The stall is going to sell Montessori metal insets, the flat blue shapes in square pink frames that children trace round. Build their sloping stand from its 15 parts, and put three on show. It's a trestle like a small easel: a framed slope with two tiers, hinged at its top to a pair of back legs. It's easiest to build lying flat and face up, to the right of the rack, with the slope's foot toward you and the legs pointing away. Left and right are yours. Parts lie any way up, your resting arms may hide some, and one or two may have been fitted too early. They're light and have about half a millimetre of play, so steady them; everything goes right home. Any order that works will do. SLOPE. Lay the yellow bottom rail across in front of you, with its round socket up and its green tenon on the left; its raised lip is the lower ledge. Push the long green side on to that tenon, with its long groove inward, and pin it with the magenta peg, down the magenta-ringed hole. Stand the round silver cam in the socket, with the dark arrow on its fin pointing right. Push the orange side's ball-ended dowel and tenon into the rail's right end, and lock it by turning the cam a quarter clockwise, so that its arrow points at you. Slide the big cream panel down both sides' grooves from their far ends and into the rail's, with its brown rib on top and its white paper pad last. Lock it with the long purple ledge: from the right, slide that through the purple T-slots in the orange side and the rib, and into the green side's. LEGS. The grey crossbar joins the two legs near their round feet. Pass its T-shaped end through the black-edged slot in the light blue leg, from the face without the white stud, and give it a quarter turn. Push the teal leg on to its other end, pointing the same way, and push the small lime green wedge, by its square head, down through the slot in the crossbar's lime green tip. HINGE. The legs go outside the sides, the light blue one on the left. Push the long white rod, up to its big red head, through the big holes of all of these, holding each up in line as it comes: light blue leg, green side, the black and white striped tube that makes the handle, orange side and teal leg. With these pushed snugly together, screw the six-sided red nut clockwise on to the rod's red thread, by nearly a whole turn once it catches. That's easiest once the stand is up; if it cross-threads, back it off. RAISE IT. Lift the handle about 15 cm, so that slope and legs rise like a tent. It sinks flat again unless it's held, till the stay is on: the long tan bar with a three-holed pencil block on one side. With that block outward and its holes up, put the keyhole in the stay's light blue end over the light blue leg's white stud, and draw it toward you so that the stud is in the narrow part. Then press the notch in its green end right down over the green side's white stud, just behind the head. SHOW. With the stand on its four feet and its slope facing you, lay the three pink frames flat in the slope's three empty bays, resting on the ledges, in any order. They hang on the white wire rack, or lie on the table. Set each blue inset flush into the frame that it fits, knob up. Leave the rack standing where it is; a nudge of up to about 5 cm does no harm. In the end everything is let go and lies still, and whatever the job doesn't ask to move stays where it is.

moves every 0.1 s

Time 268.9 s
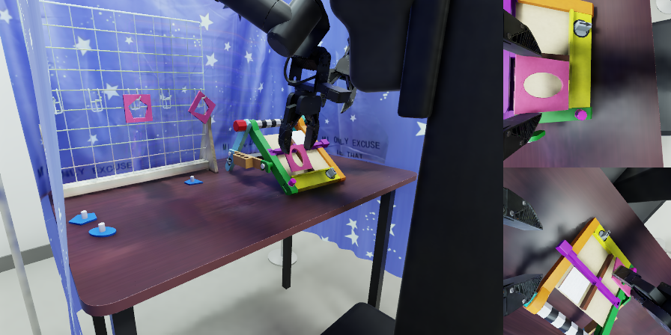C516 R564517491466590474406470517060e667433493 L529543449492599515417502444076e472427433

hold
hold
L500502501
L500503501501500500490
L499506503
L498509503e489518492
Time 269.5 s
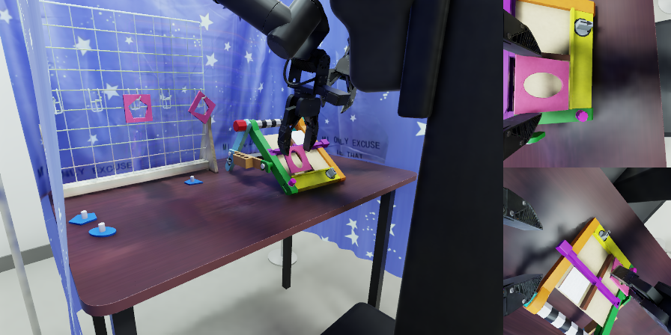C516 R564517491466590474406470517060e667433493 L529545450492598516417502445076e471429433

L497510504499500500490e486522489
L498511502497499499490
L500506503
L501502501
hold
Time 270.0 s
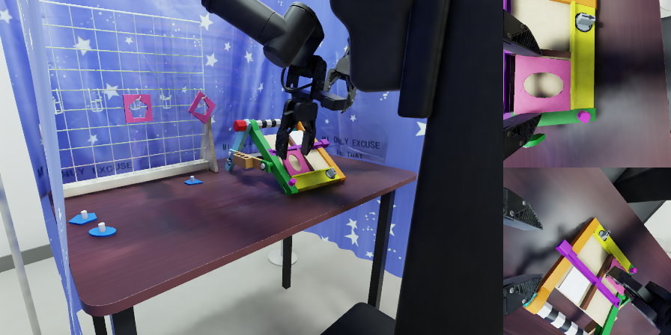C516 R564517491466590474406470517060e667433493 L528548451491599514417501445076e468434430

hold
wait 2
L501500500500500499514
L501500500500500499514
L500500499500500500512
L500500500500500500506
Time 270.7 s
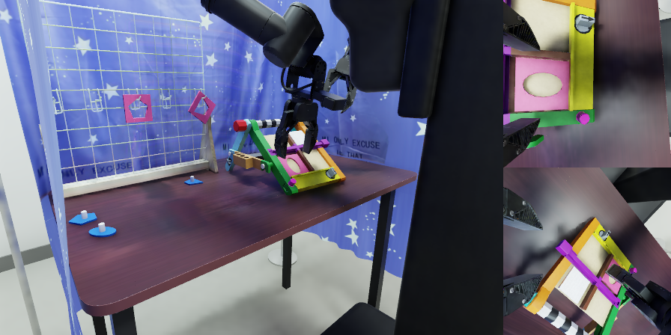C516 R564517491466590474406470517060e667433493 L528548451493599514417502444088e468434430

hold
hold
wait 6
L500488500500500500510
L500475500500500500510
L496455501501500500508
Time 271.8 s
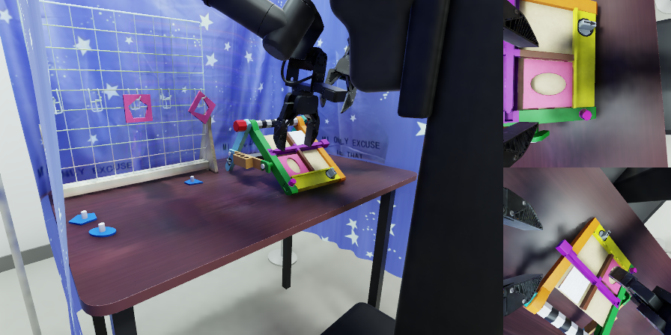C516 R564517491466590474406470517060e667433493 L528541451492599513417501444096e466429426

L492441501502500501500e482465472
L474436504505499503500e478455456
L458437504507498505500
L435454506509497508500
L422470507511497509500
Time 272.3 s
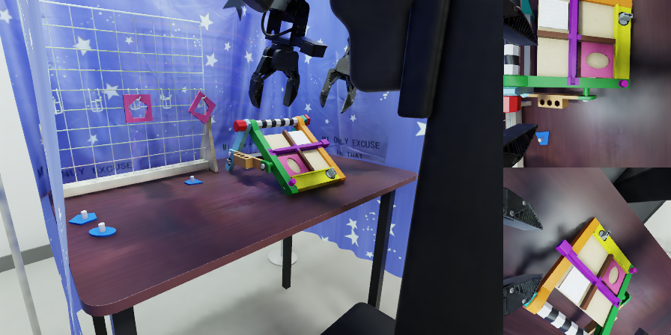C516 R564517491466590474406470517060e667433493 L507514453484596524418500443098e456409400

L409483503511495510500
L403489502511494510500e495487423
L397492502511493510500e500495429
L395491503512493511500
L400491502511494510500
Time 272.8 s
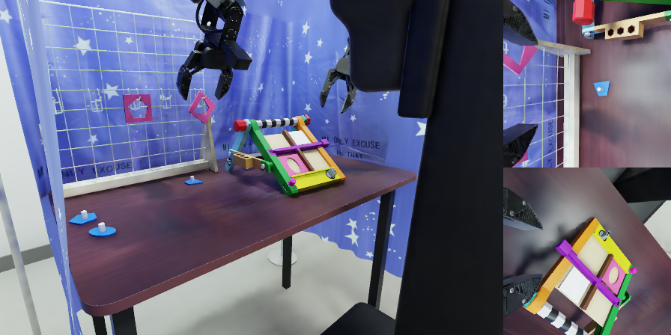C516 R564517491466590474406470517060e667433493 L458509456465584541422499437098e453406365

L406492501511495509500
L418493501510495508500
L430495499508495506500
L451496500506497504500e501502494
L467498499504498503500e501499499
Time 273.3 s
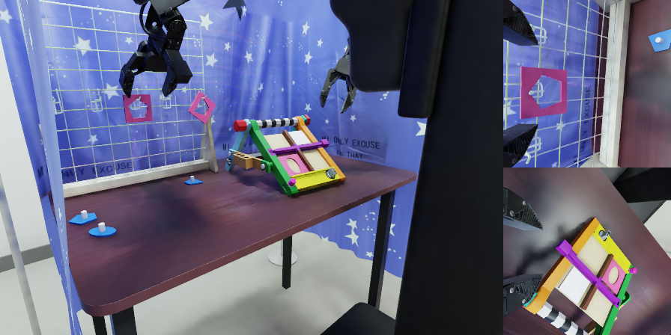C516 R564517491466590474406470517060e667433493 L424505457454572551426500432098e453411353

L485499499
L495500499
hold
hold
L498502502
L496505504
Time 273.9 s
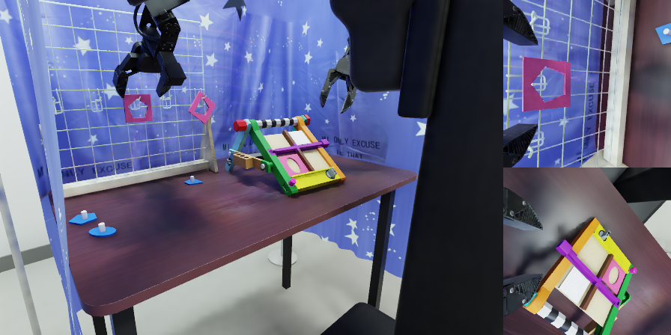C516 R564517491466590474406470517060e667433493 L420506457452571551427500432098e453411354

L494509506
L493511508
L496507505
L500503501
hold
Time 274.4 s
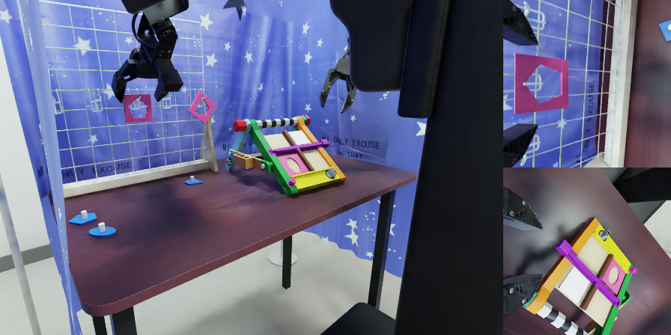C516 R564517491466590474406470517060e667433493 L418509459452571551427500432098e452412358

hold
L501500500500500500460
L501500500500500500460
L500500500500500500460
L500500500500500500460
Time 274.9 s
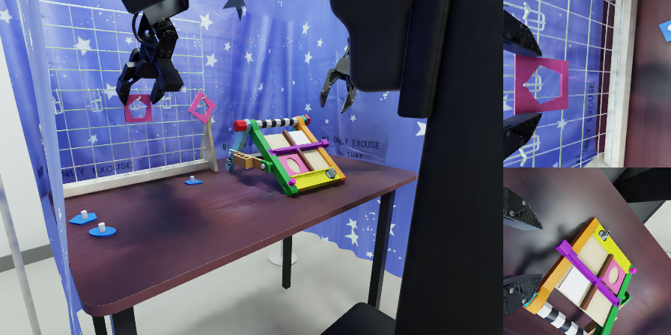C516 R564517491466590474406470517060e667433493 L419509459452571551427500432075e452412357

L500500500500500500460
L500500500500500500460
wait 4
L501494499
L502488498
L509488488
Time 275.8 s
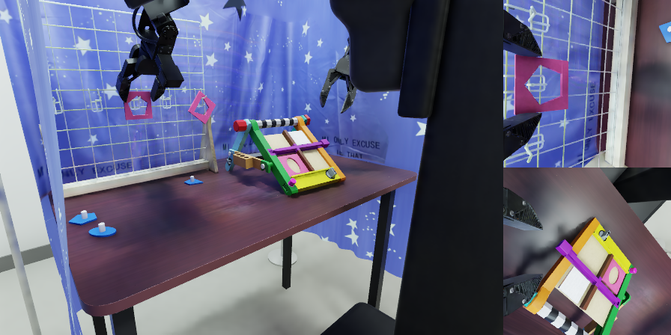C516 R564517491466590474406470517060e667433493 L419506458452571551427500432075e453411355

L516492478
L519496477
L516495481
L508497490
L502498497
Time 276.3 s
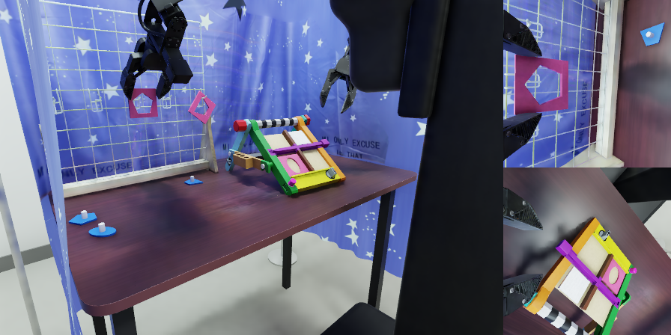C516 R564517491466590474406470517060e667433493 L426505449453572551427500432075e457411345

hold
hold
hold
hold
L510500502499500499490
L519501502498501498490
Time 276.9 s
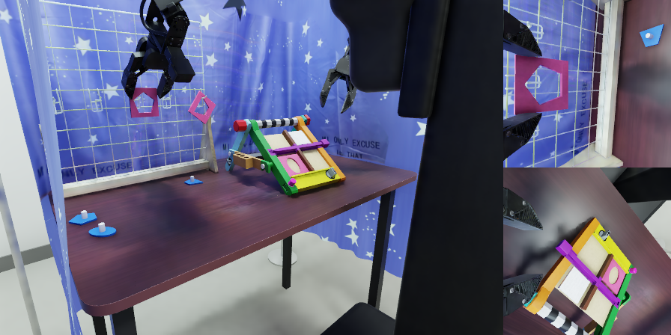C516 R564517491466590474406470517060e667433493 L428504449453572551427500432075e456411346

L540503504495502496490
L555505505493502496490
L575506509492504494490
L587508509491504492490
L598508510490506491490
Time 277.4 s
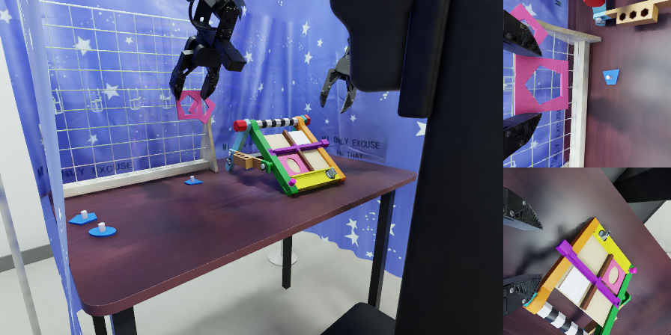C516 R564517491466590474406470517060e667433493 L461507452462583541425498433075e453409362

L605510510489506491490
L609510510489507491490e506493604
L612510511489507490490
L608508511489507490490
L606507511491507489490
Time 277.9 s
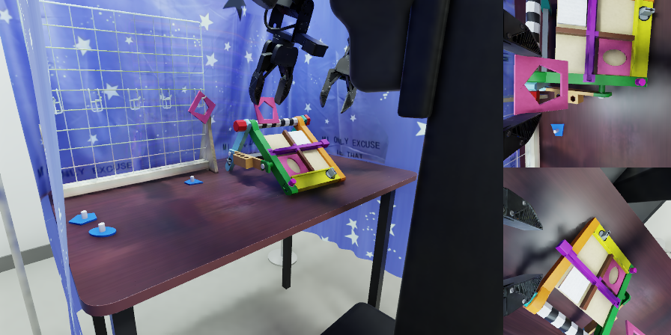C516 R564517491466590474406470517060e667433493 L513511456478594525420497440075e460410410

L594508511492506490490
L584509508492505491490e542526561
L565526508494503493490e540530549
L551542508496502495490
L527557503496501497490
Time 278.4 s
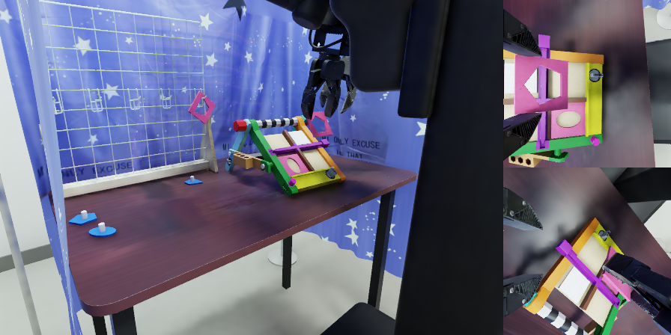C516 R564517491466590474406470517060e667433493 L547524461491598516417501445075e477426437

L511563502
L500553499
L501541494e498545497
L501521497e499524497
L500508497
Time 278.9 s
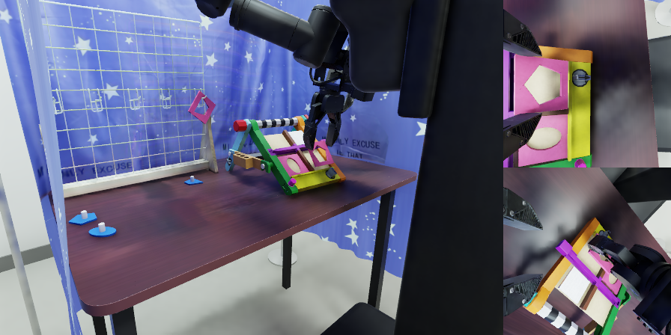C516 R564517491466590474406470517060e667433493 L548543461491599514416501445075e479444439

hold
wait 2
L500502501
L500504502
L498507502e493517493
L497510503e491522490
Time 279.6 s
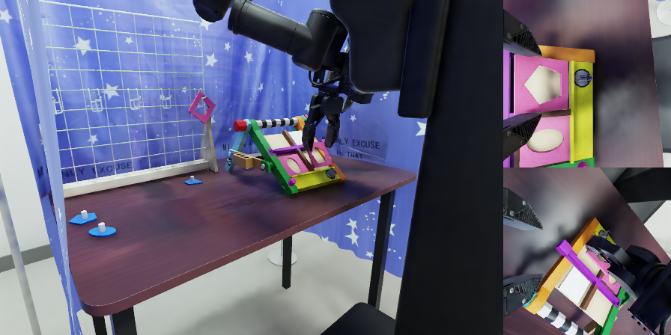C516 R564517491466590474406470517060e667433493 L547545463491599515416501445075e478447438

L498511502498500498490
L499509503
L499505503
L500502500e498510496
Le498509496
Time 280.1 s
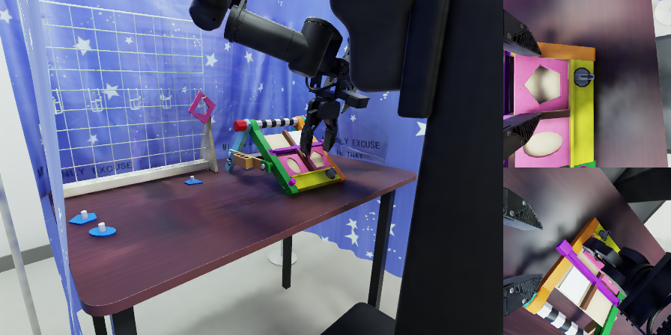C516 R564517491466590474406470517060e667433493 L547548463493599513416501446076e476452435

hold
hold
hold
hold
L500500500500500500514
L500500500500500500514
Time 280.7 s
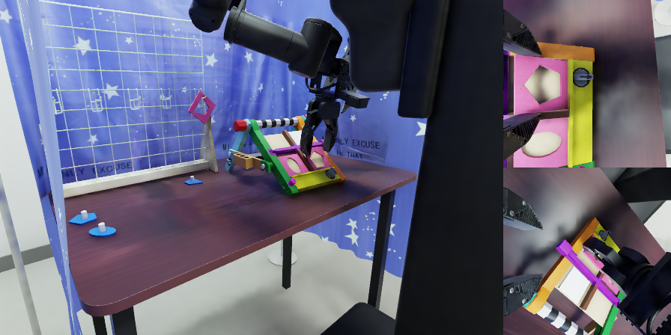C516 R564517491466590474406470517060e667433493 L547548463493599513416501445079e476453435

L500500500500500500512
L500500500500500500506
hold
hold
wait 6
L500489500500500500510
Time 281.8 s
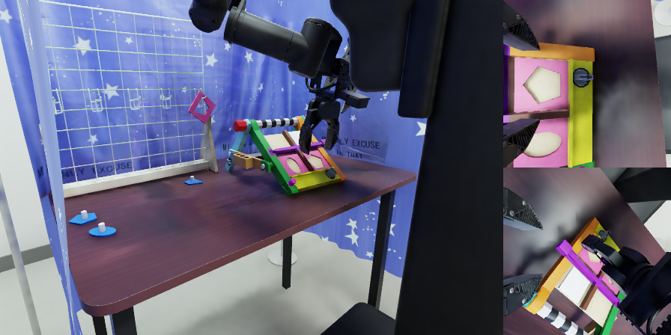C516 R564517491466590474406470517060e667433493 L547548463493599513416501445089e475452434

L500477500500500500510
L496458501502499500508
L491445502504498500500e482479489
L471442508511495499500e467473473
L454446512517492497500
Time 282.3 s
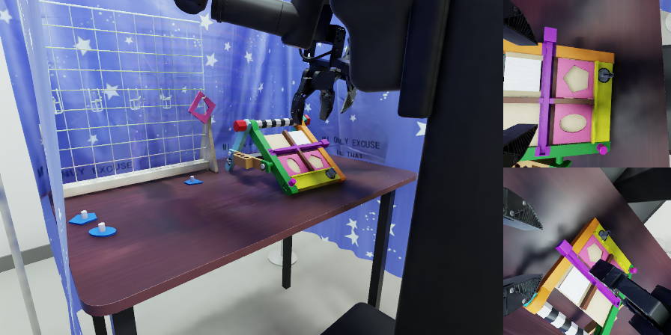C516 R564517491466590474406470517060e667433493 L538525465493597523420508441098e465443425

L433462513523489496500
L421477516526487496500
L408489511526485494500e460486396
L404491513529485492500e475495384
L402494511527486491500
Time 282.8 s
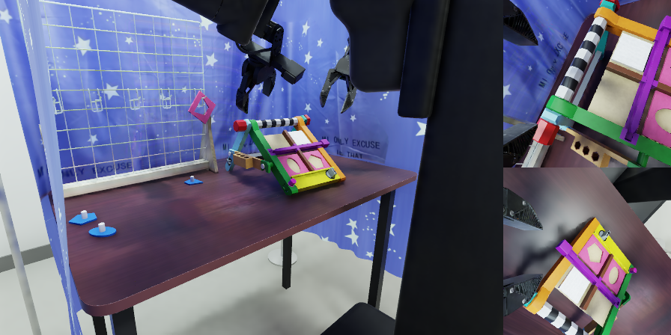C516 R564517491466590474406470517060e667433493 L496513476494574568437550440098e446436380

L404496511526487489500
L413494512524489490500
L423496509521491491500
L446498507515494493500
L463500504509495496500
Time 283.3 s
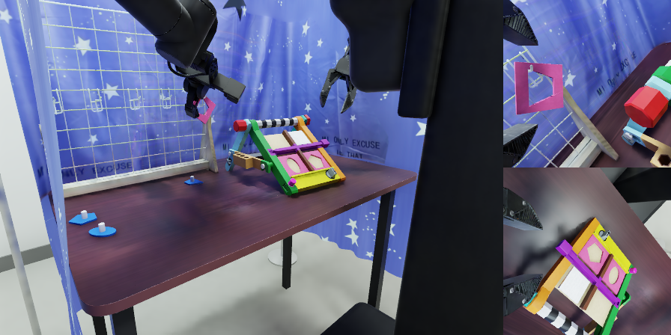C516 R564517491466590474406470517060e667433493 L460510482493544589456579457098e449440352

L484499503504498498500
L494501500
hold
hold
L500501504
L500503507
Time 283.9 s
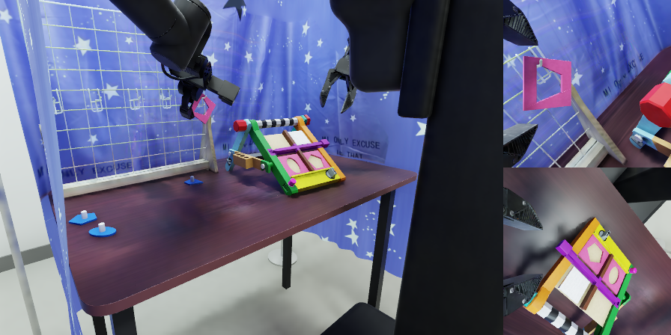C516 R564517491466590474406470517060e667433493 L457510483492543590457580458098e449441353

L500504511
L500506513
L500503509
L501501503
hold
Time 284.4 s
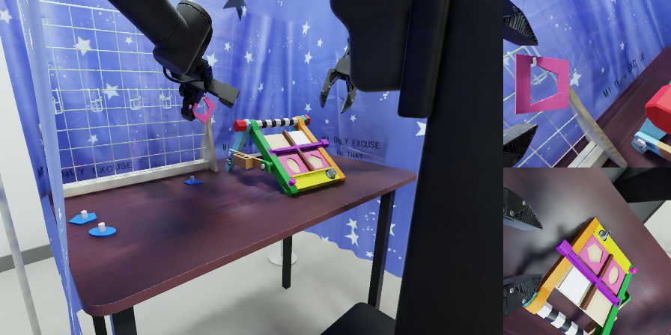C516 R564517491466590474406470517060e667433493 L457512486492543590457580458098e448441358

hold
L501500501500500500460
L501500501500500500460
L501500500500500500460
L500500500500500500460
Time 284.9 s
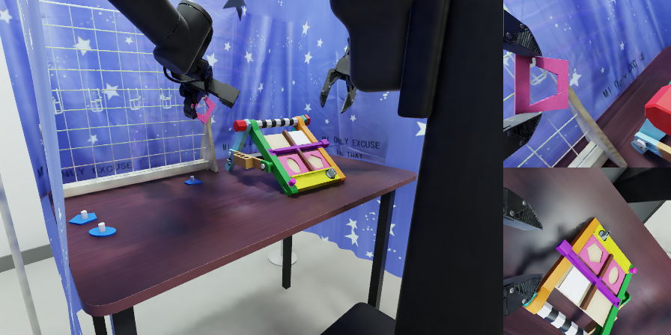C516 R564517491466590474406470517060e667433493 L457512486492543590457580458076e448441358

L500500500500500500460
L500500500500500500460
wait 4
L501494499
L501487499
L509486489
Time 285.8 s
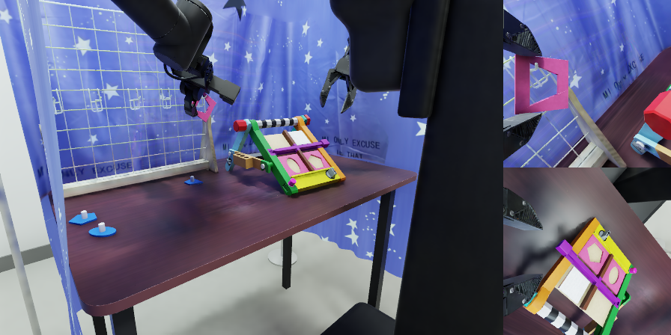C516 R564517491466590474406470517060e667433493 L458509485492543590457580458076e448440356

L516487479
L518494475
L516496479
L509498488
L503499496
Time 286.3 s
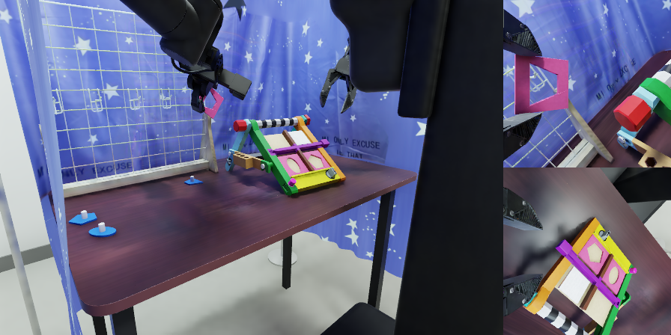C516 R564517491466590474406470517060e667433493 L465507477492543590457580458076e452442345

hold
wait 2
L501489499
L502478499
L519473498490503505490
L537476494480506510490
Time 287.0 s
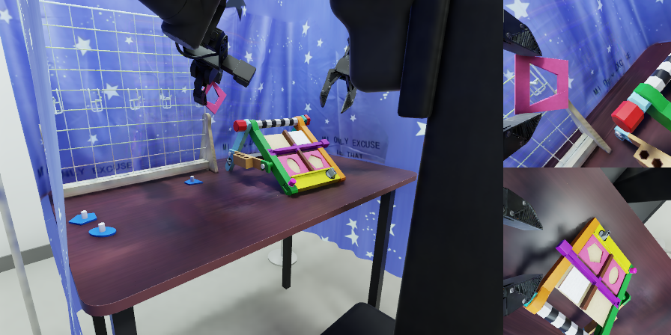C516 R564517491466590474406470517060e667433493 L469501474491554584453572448076e453438347

L564479492471513514490
L580489488462517516490
L588491488460522515490
L587493489460524513490
L568511495468520509490
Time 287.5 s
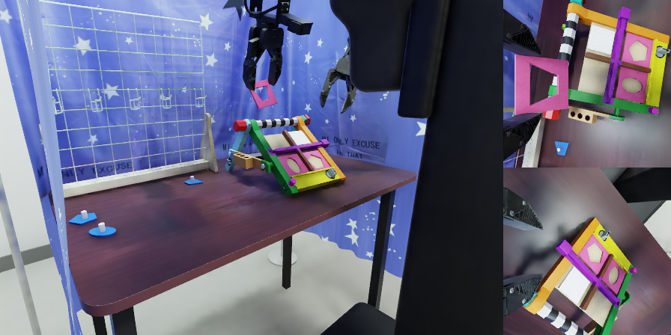C516 R564517491466590474406470517060e667433493 L509501465492595530423513437076e450416391

L553530501476516505490e535488591
L528553499485508501490e524508560
L508562503495503500490
L498554499
L499541498
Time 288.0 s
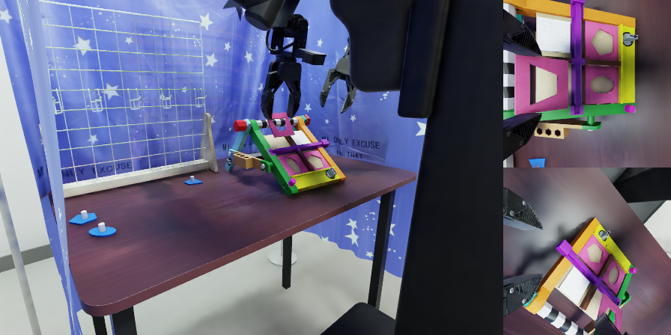C516 R564517491466590474406470517060e667433493 L519524466492599514416501445076e459420417

L499521500
L500508498
hold
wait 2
L500503502
L500505503
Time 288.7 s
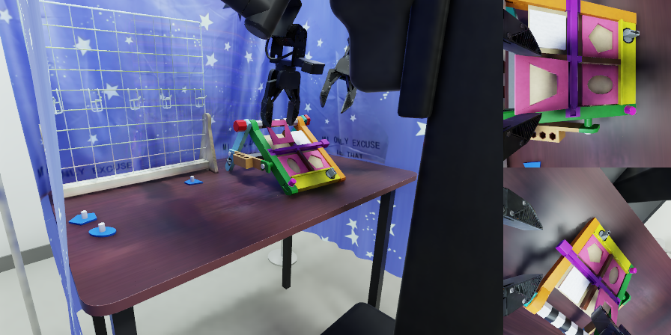C516 R564517491466590474406470517060e667433493 L518528467492599514416501445076e460422419

L498508503
L498509504499500500490
L497510504498499499490
L497509504
L498506502
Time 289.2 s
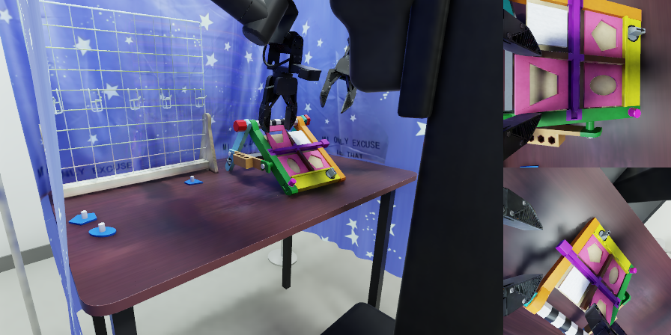C516 R564517491466590474406470517060e667433493 L517532469493599512417501444076e460425420

L500502500
hold
hold
L500500500500501500514
L500500500500501500514
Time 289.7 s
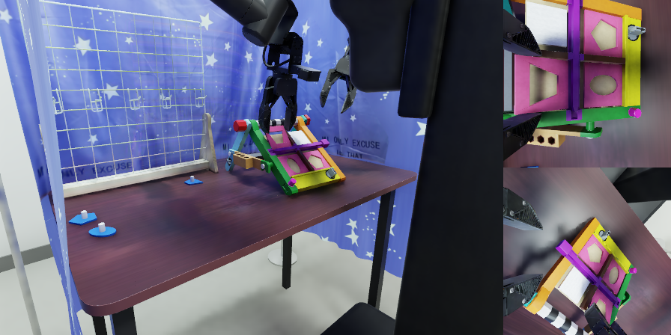C516 R564517491466590474406470517060e667433493 L517533469493599512417501445079e460425420

L500500500500500500511
L500500501500500500506
hold
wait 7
L500496499
L500492498
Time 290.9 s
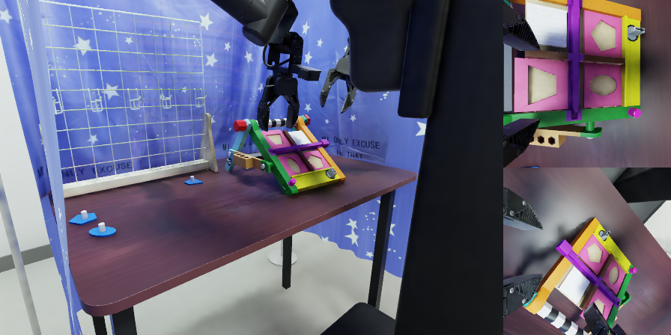C516 R564517491466590474406470517060e667433493 L517532468493599512416501445088e460424419

L498485494499502501500
L496480492499503501500
L489479486498508502500
L483481479497513503500
L470489472495521505500
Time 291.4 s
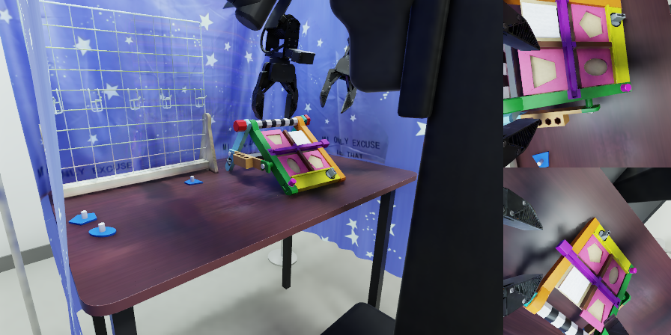C516 R564517491466590474406470517060e667433493 L513523460491599509408495461088e458417413

L461497467493527507500
L448508467490534508500e502479488
L441516468487540508500e505484498
L432525476484543508500
L432531484482545507500
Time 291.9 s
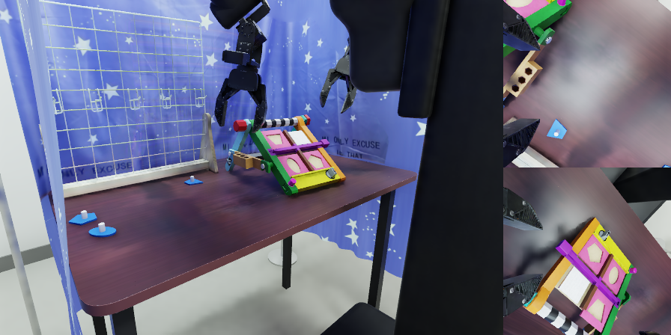C516 R564517491466590474406470517060e667433493 L485531446481598497408483534088e459411411

L437535497482541505500
L444537508483538503500
L453537520485532502500
L457538525485530501500e518520531
L465536527488523501500e519520530
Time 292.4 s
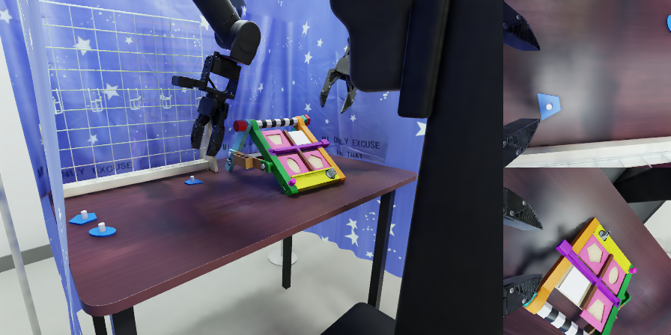C516 R564517491466590474406470517060e667433493 L461548454472595486443496582088e463422422

L473533524491515501500
L485527516496507501500
L493522510498503501500
L498516505
L499511503e495517496
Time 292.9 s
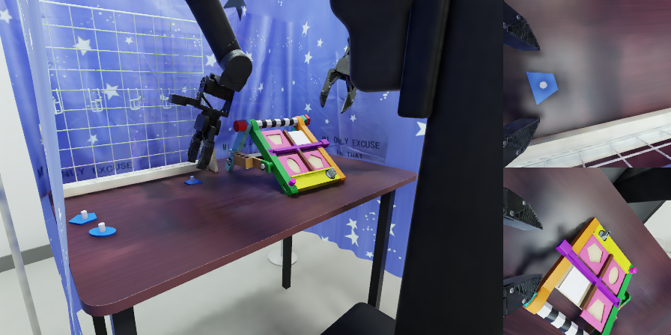C516 R564517491466590474406470517060e667433493 L455559461469594483453500588088e468431430

L499506500e492512493
L503504498
hold
hold
hold
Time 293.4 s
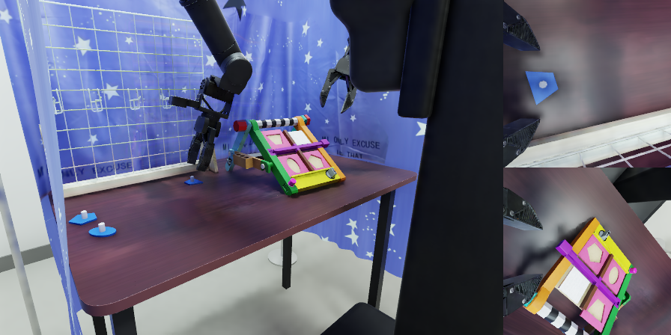C516 R564517491466590474406470517060e667433493 L455560461469594483453501588088e467434429

L500500500500501500460
L500500500500501500460
L500500500500500500460
L499500500500500500471
L499500500500500500483
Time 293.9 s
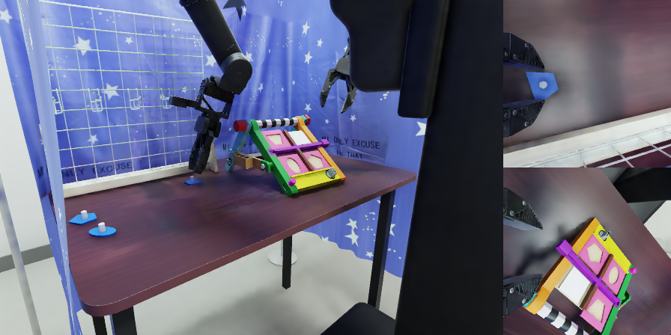C516 R564517491466590474406470517060e667433493 L455560461469594483453501588040e467434429

L499500500500500500491
hold
hold
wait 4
L499504499
L498507499
